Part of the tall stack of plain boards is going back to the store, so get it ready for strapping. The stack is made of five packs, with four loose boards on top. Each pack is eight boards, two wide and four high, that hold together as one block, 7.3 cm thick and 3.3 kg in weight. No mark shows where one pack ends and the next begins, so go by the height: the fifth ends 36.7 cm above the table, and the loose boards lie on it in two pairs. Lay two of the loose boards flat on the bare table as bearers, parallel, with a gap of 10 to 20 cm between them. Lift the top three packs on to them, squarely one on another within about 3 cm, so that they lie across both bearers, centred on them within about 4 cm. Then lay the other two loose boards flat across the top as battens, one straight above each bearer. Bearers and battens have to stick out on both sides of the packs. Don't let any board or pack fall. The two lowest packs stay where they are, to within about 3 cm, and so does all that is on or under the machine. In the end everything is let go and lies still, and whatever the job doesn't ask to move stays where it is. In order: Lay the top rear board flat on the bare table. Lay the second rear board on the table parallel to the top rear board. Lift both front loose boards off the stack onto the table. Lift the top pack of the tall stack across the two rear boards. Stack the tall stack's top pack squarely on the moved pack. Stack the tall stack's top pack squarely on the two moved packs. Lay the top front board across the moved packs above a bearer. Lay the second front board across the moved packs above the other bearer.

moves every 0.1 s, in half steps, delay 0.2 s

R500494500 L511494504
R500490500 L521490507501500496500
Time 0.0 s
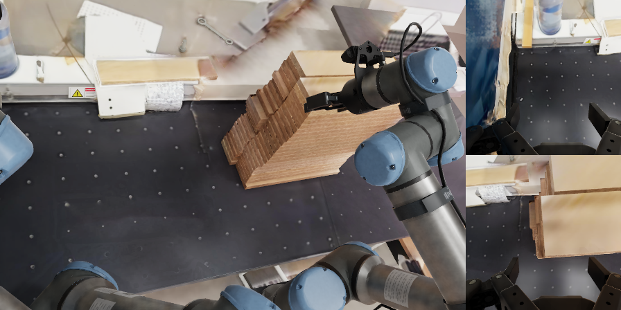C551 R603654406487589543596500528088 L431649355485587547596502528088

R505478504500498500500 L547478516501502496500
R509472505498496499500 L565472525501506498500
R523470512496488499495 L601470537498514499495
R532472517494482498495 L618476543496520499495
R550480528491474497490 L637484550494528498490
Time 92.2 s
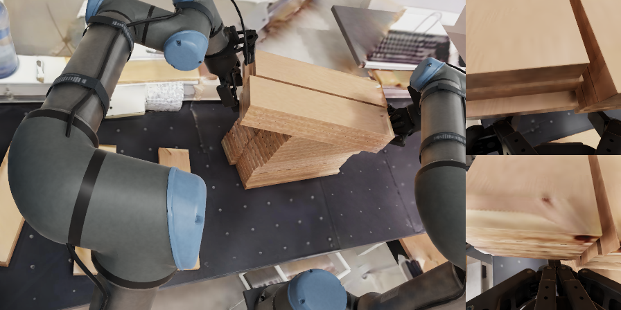C551 R649676412437578495492500600001 L563678421562578494490500400086

R473494493 L490486486
R473494493 L488488485
R471494492 L486488485
R466494488 L482480479
R463494489 L481486481
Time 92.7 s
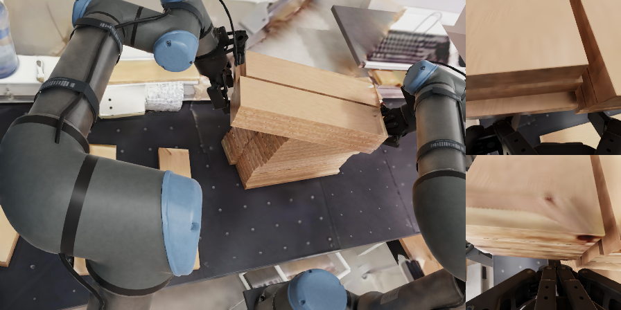C551 R643675410437578495492500600001 L558678418562578495492500400086

R463494489501498503498 L479488480
R464494488 L479488480
R464492488 L479488480
R466494488 L479490480
R464494488 L479490480501498496500
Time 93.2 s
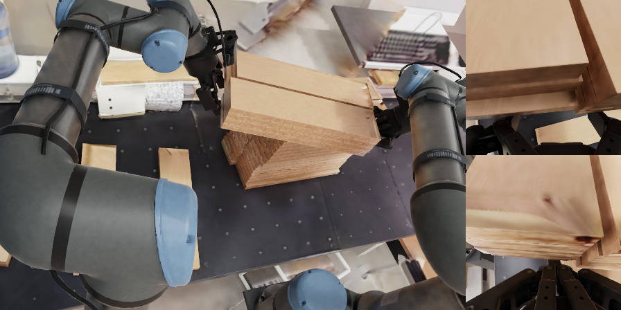C551 R637675407437578494491500600001 L551677414562578495492500400087

R464494488 L479490480
R464494488501498503498 L479488482
R463494489 L479488482
R463494489 L479488482
R464494488 L479490480
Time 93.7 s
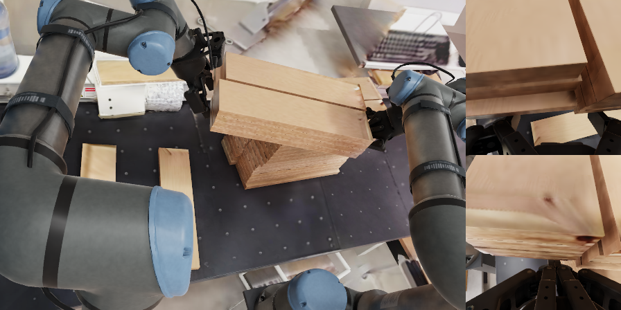C551 R630675404437578494490500600001 L545677411563577495493500400087

R466494488 L479490480
R466494488 L479490480
R466492488501498503498 L479490482503500499500
R464492488 L477490481
R464494488 L477492481
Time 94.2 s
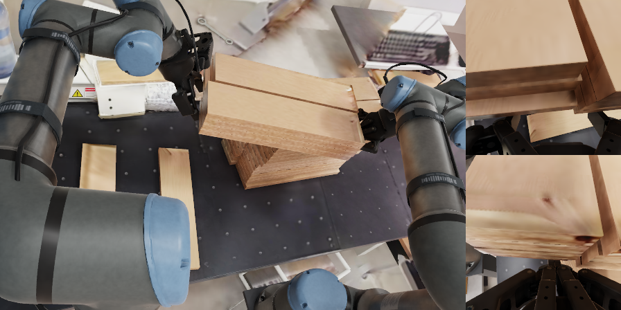C551 R624675401437578494490500600001 L538677407563577495493500400087

R464494488 L477490481500498500500
R464494488 L477492481
R464494488502498501498 L477490481
R464494488 L477492481
R466494488 L479490482
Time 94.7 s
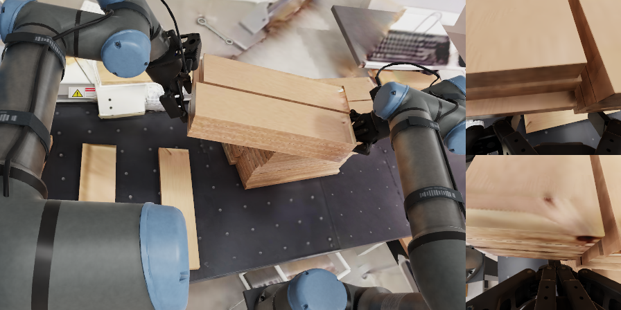C551 R618674397437578493489500599001 L532677403563578496494500400087

R475494491 L488492487
R475494493 L488492487
R473494493 L484494486
R464494488501498503498 L477492481
R464494488 L477492481503498499500
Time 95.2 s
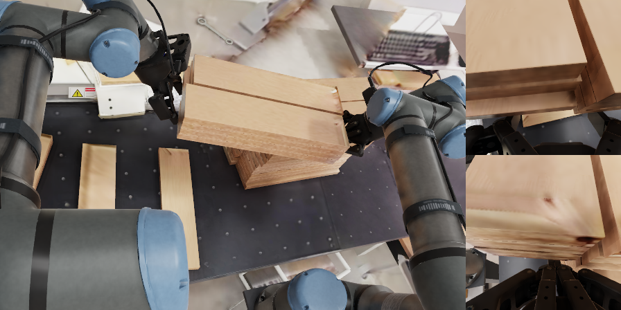C551 R613674395438578493489500599001 L527676400563578496494500400087

R464494488 L477492481
R464494488 L479494482
R465494486 L479494482
R465494486501498503498 L477494481
R474494491 L488492487
